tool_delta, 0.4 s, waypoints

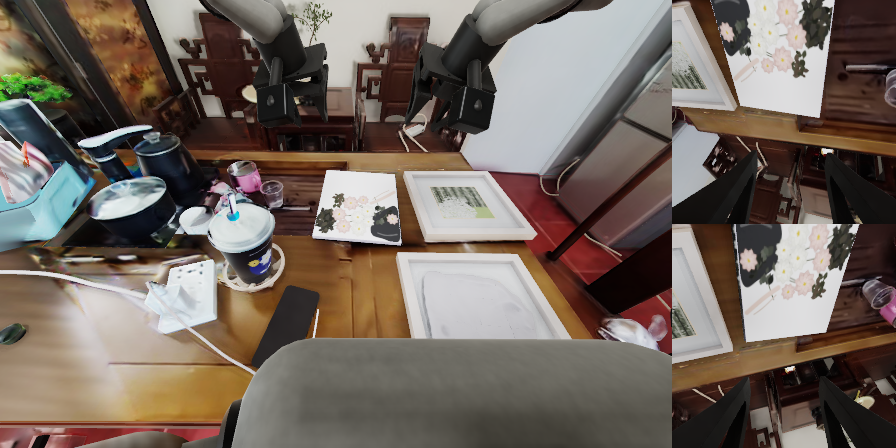R 145 163 398, -23 92 31, -97 -25 1, 46. L -42 166 416, 27 92 27, -96 23 16, 46. Base. Camera 432, 0 72 69, 100 0 0

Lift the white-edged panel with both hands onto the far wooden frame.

R507457643500481496499 L502534641502482506499 B500500500
